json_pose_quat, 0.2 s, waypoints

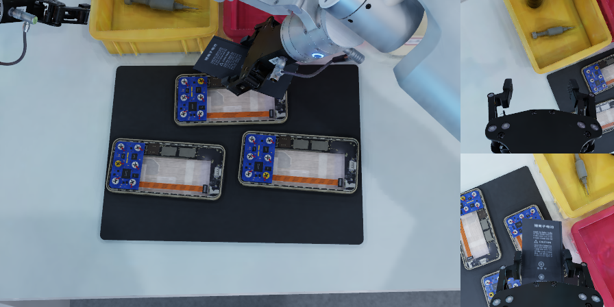R 528 60 113, 19 54 -82, 93 -36 -2, 54. L 569 283 193, 53 -21 -82, -37 -93 0, 70. Camera 154 -1 861, 32 9 -94, 4 -100 -8
{"right": {"position": [0.528, 0.060, 0.113], "rotation": [0.176, -0.789, -0.537, -0.241], "gripper": 0.054}, "left": {"position": [0.569, 0.283, 0.193], "rotation": [0.057, 0.937, -0.180, 0.294], "gripper": 0.070}}

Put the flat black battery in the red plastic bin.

{"right": {"position": [0.580, 0.031, 0.122], "rotation": [0.096, -0.902, -0.317, -0.276], "gripper": 0.043}, "left": {"position": [0.590, 0.271, 0.175], "rotation": [0.040, 0.958, -0.055, 0.279], "gripper": 0.040}}
